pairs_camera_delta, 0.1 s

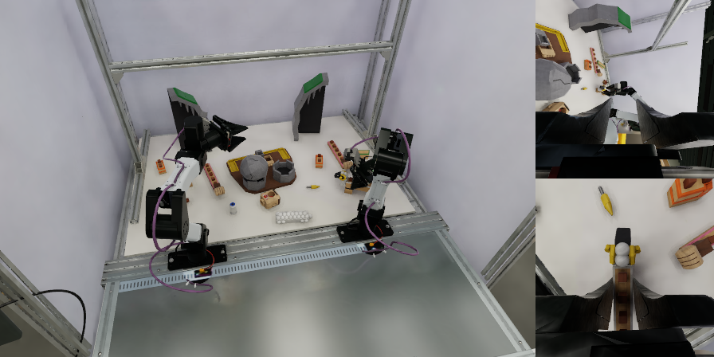R 349 22 1358, -63 37 68, 35 -65 67, 31. L -89 -159 1163, 67 -46 58, 18 -66 -73, 47. Camera 999, 0 -73 -69

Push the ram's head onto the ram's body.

R: position x=-3 y=+5 z=-2 rotation rx=-1.5 ry=-0.8 rz=+0.1 grip=-31 | L: position x=+0 y=+0 z=+0 rotation rx=+0.1 ry=+0.0 rz=+0.0 grip=+1
